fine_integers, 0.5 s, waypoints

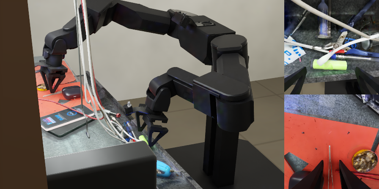R 702 -3 37, 19 2 -98, 28 -96 3, 30. L 439 268 -58, 27 -4 -96, 4 -100 5, 94. Base. Camera 849 1440 649, -29 -86 -41, -95 32 0
70243,-279,3706,30900,4463,2989,2954,43870,26757,-5753,30697,699,4225,9362,0,0,0

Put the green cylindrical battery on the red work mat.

69936,-214,2196,30856,4602,2880,2936,43999,26879,-7263,30666,851,4179,9321,-8,-9,0
